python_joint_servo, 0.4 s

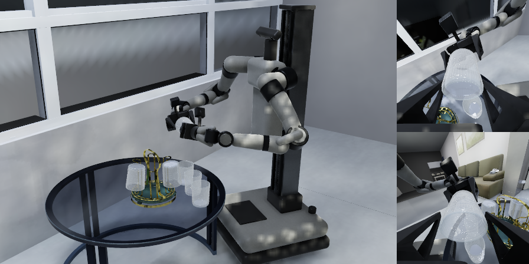R joints -1 51 -17 -120 45 7 -63, 397 -25 274, 0 100 0, 98 0 -18, 90. L joints 7 47 -6 -127 21 -4 -65, 397 38 268, 6 -98 -21, -96 0 -26, 71. Camera 948 1706 901, -32 -88 -34, -94 34 0
right.servo_j([-0.014, 0.891, -0.291, -2.103, 0.794, 0.121, -1.094])
right.gripper.move(0.090)
left.servo_j([0.124, 0.826, -0.108, -2.225, 0.367, -0.065, -1.140])
left.gripper.move(0.071)

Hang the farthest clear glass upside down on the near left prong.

right.servo_j([0.016, 0.961, -0.223, -2.093, 0.848, 0.090, -1.149])
left.servo_j([0.123, 0.826, -0.108, -2.225, 0.372, -0.065, -1.140])
left.gripper.move(0.031)
